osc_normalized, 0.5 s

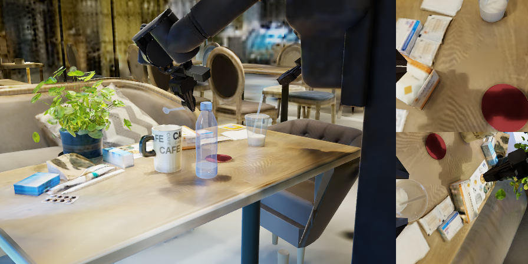R 287 -238 240, 57 57 -59, 70 -71 0, 43. L 469 50 156, 6 -41 -91, -2 91 -41, 1. Camera -578 1040 402, 70 -68 -23, -70 -71 0

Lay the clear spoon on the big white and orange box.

[0.000, 0.000, 0.000, 0.000, 0.000, 0.000, 0.20, 0.045, -0.099, -0.282, 0.115, -0.200, -0.317, 1.00]
